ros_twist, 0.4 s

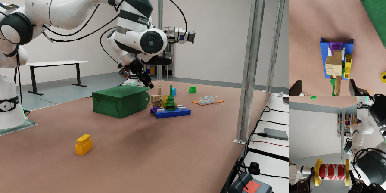R 600 -61 427, -46 89 5, -89 -46 1, 60. L 490 24 176, 40 40 -82, -79 61 -9, 84. Camera 1120 -907 397, -57 79 -24, 81 58 0

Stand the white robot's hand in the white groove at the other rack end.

right_twist: {linear: {x: 0.000, y: 0.000, z: 0.000}, angular: {x: 0.00, y: 0.00, z: 0.00}}
right_gripper: {position: 0.021}
left_twist: {linear: {x: 0.033, y: 0.011, z: 0.208}, angular: {x: -0.50, y: -0.40, z: -0.21}}
left_gripper: {position: 0.084}
